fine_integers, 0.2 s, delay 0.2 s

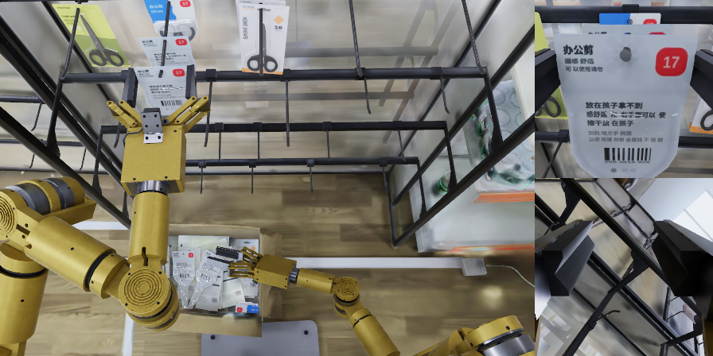R 326 99 600, 31 93 -20, -61 36 71, 44. L 515 110 1242, 99 1 -17, 1 -100 -1, 83. Camera 68 -50 1909, 35 -1 -94, -5 -100 -1
32641,9857,59978,-4450,19829,14134,4380,51549,11047,124211,-23974,12,-20151,8325

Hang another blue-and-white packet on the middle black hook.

32657,9846,59974,-4446,19830,14131,4538,51993,11090,124034,-23968,-14,-20191,7005
